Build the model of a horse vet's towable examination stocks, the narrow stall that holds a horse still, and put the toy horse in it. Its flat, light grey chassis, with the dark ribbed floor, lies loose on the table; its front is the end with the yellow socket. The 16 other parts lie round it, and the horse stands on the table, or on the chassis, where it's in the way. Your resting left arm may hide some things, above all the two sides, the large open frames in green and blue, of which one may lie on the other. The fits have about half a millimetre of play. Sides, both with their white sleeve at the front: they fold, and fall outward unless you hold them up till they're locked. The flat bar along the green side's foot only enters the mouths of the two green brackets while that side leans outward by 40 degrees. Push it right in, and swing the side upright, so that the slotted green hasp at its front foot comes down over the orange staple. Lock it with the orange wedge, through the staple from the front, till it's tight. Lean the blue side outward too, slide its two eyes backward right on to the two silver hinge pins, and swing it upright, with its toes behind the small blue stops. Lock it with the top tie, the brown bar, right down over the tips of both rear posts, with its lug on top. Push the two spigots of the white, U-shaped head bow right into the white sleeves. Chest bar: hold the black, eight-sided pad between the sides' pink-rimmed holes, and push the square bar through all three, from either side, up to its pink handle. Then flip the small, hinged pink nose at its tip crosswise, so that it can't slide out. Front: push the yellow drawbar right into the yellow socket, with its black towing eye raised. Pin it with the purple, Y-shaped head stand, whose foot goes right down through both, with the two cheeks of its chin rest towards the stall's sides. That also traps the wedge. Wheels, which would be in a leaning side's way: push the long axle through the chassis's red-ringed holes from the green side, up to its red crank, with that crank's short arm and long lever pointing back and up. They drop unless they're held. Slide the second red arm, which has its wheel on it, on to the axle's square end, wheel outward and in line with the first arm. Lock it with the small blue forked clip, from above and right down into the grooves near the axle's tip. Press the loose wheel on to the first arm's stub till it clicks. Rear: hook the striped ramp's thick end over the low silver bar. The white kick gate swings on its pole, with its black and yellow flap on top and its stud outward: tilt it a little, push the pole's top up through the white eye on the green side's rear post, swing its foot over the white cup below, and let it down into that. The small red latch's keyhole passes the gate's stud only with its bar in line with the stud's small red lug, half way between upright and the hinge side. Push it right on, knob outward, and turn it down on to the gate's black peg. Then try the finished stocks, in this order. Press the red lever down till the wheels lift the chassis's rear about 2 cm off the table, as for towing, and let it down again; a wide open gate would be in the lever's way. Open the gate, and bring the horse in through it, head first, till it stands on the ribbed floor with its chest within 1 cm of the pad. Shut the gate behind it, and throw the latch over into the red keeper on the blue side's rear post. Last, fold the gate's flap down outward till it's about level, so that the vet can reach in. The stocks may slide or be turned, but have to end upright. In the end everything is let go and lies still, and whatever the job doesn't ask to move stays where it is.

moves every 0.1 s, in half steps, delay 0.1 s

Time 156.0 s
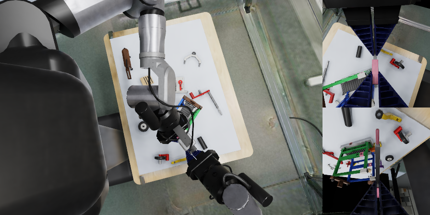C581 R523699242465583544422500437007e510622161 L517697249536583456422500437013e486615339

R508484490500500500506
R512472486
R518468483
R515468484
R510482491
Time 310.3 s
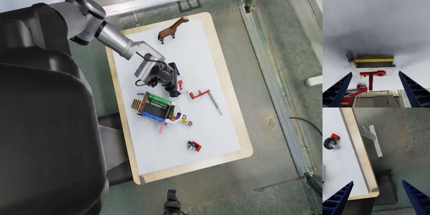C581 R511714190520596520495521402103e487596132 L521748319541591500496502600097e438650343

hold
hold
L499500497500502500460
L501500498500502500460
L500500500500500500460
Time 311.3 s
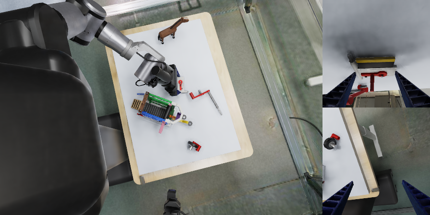C581 R511714190520596520495521402103e487597132 L521748319541591500497501600082e438649344

R488498534507494503500 L480430518488488502490
R483498547509490504500 L460416534481478505490
R478498560514486503500 L447410552478474506490e431444554
R474498565516486504500 L443410550474472507490e426438550
R473500567515486506500 L436412561475470509490
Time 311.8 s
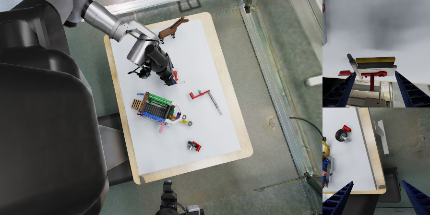C581 R507714200516594529503529404103e489600133 L512729327538592493481515597082e428638355

R472498569516486504500 L439412559475470509490
R475498567514486503500 L440414558473470508490
R473500567514484503500 L438416557472468510490e441394528
R473498567516484504500 L442436548474468511490e450416512
R474500565515486506500 L448454537475468509490
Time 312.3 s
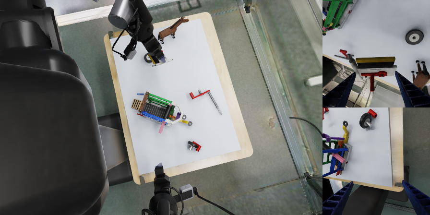C581 R500713218507590543514542410103e492607137 L496708341533592479452535581082e413614366

R476500564513486505500 L453476524475470509490
R475500566514486503500 L458490519475470509490
R475500566514486503500e511538522 L453498513471464512490
R475500566514486503500 L449500514466460514490
R478500564514486503500 L445500503459454516490
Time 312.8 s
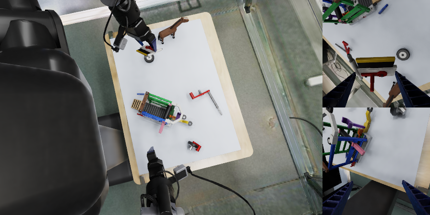C581 R493713235497584555524554419103e496616142 L484703345533587464428548551082e404603365

R476500564515484506500 L445500497456448517490
R476500564515486506500 L450500475456448519490
R479500563514486503500 L459500457454448518490
R474500563514486503500 L465504443454448518490
R476502564514486503500 L467510439454448518490
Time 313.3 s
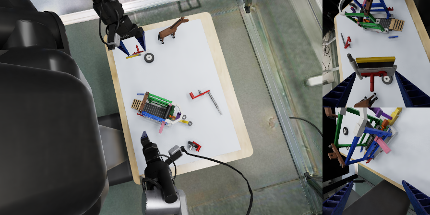C581 R486712252485575564532565431103e502624151 L472703339541575448411544492082e394608358

R476502564514486503500 L479536420457454515490
R478500564514486503500 L488562409462456515490e487550473
R478500560512486503500 L498576404464462514490e502562475
R481502557512486503500e513524548 L499582407469468511490
R484502545509488504500e506522539 L505580407470468509490
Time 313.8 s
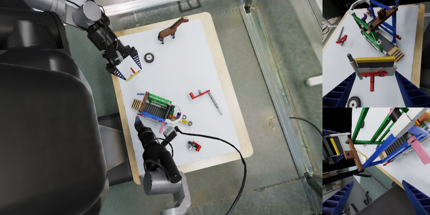C581 R479712269473566571538574445103e507630164 L469716318555561443419521445082e388620349

R491502537507494503500 L505580407469468511490
R494502526504496500500 L503574417474472511490e513570447
R496502520504496500500 L504568426477476510490e516560450
R498500514 L501550449484482507490
R500500511502498501500 L501530466488488504490
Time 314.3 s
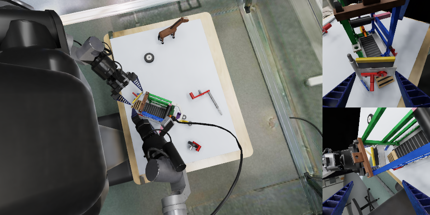C581 R476712276468561572539578452103e508634170 L471734297564553445435500424082e389638336

R500500506 L499514487495494502490
L500504496
hold
hold
hold
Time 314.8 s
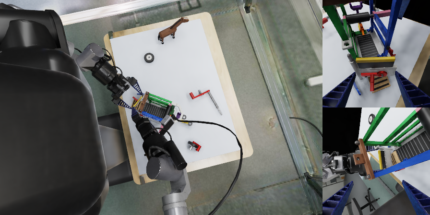C581 R476712277467560573540579453103e508634171 L470737294566552446438497422082e390642331

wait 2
L505498498
L510500496498502499490
L510500497
L509500499
L510500497499500502490
L509500499e512498518
